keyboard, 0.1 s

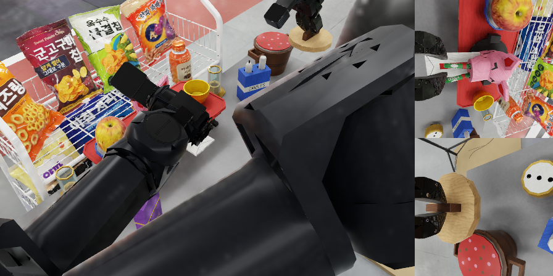R 305 555 993, 36 87 35, -69 -1 72, 14. L -53 547 573, -4 75 66, 62 -50 61, 25. Camera 726, 0 71 70, 100 0 0

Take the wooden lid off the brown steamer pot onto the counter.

R> d9 f23 s4 e1 x14
